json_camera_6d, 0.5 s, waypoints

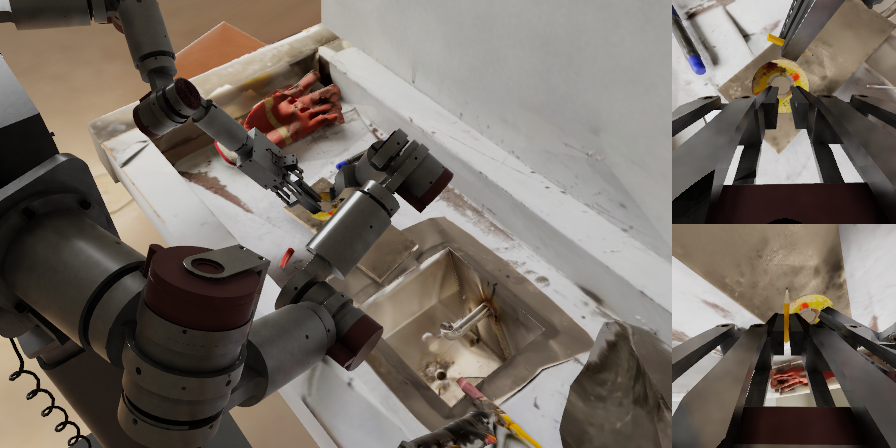R 17 -46 1231, -18 19 97, -98 8 -19, 5. L -46 -44 1248, 60 49 63, 2 78 -63, 13. Camera 957, 0 -65 -76
{"right": {"position": [0.017, -0.046, 1.231], "rotation": [0.110, 0.979, -0.171, -0.978, 0.076, -0.195], "gripper": 0.005}, "left": {"position": [-0.046, -0.044, 1.248], "rotation": [0.798, -0.395, -0.456, 0.024, 0.775, -0.631], "gripper": 0.013}}

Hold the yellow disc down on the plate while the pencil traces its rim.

{"right": {"position": [0.027, -0.032, 1.220], "rotation": [0.307, 0.878, -0.368, -0.949, 0.252, -0.190], "gripper": 0.000}, "left": {"position": [-0.059, -0.061, 1.235], "rotation": [0.803, -0.390, -0.450, 0.024, 0.776, -0.630], "gripper": 0.028}}
